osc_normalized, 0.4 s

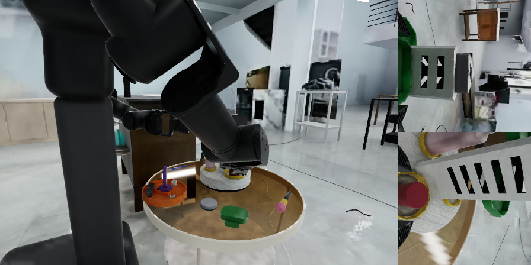R 431 -137 106, 47 72 -51, 84 -55 0, 58. L 409 -14 226, 87 -48 -10, -48 -87 0, 78. Camera -2 -698 377, 44 87 -21, 89 -45 1

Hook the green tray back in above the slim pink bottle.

[0.000, 0.000, 0.000, 0.000, 0.000, 0.000, -0.26, -0.002, 0.001, -0.033, -0.110, -0.186, -0.005, -0.33]
